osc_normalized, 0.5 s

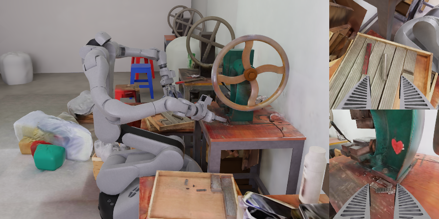R 670 -77 252, 61 67 -42, 73 -68 -1, 61. L 357 491 174, 30 -30 -90, -70 -71 0, 71. Camera 527 -1768 915, -9 93 -34, 99 10 0

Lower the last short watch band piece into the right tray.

[0.088, 0.094, -0.132, -0.012, -0.004, 0.004, 0.04, 0.000, 0.000, 0.000, 0.000, 0.000, 0.000, -0.20]
